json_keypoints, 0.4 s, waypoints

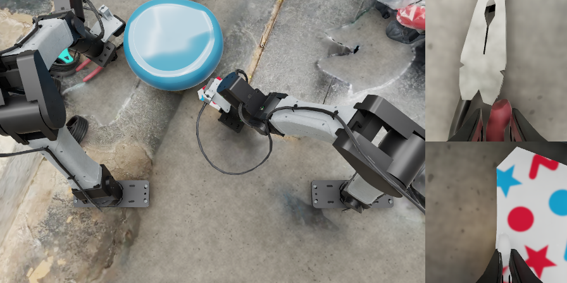R 228 13 16, 25 44 -86, 87 -50 1, 8. L 394 337 14, 19 -14 -97, -59 -81 0, 23. Camera 2 6 872, 16 4 -99, 0 -100 -4
{"right": {"points": [197.8, -39.6, 119.7, 216.0, 19.6, 16.0, 240.6, 5.6, 16.2]}, "left": {"points": [370.9, 354.3, 130.1, 381.7, 320.2, 13.6, 406.8, 354.6, 13.6]}}

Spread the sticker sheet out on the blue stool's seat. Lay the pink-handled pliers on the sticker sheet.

{"right": {"points": [197.2, -59.4, 173.2, 216.4, -3.9, 68.1, 233.8, -13.8, 68.0]}, "left": {"points": [374.7, 354.1, 126.9, 388.3, 330.9, 9.5, 400.1, 347.0, 9.4]}}
